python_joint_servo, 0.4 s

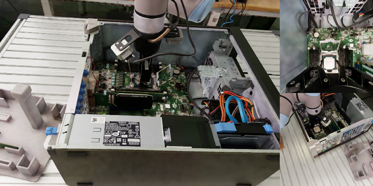R joints 57 -101 145 -135 -89 58, 326 -50 38, 0 0 -100, 100 -1 0, 53. Camera 810 -105 492, -67 7 -73, 2 100 8
arm.servo_j([0.989, -1.754, 2.538, -2.364, -1.547, 1.009])
arm.gripper.move(0.053)

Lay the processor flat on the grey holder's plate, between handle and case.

arm.servo_j([0.988, -1.745, 2.544, -2.380, -1.547, 1.008])
arm.gripper.move(0.052)
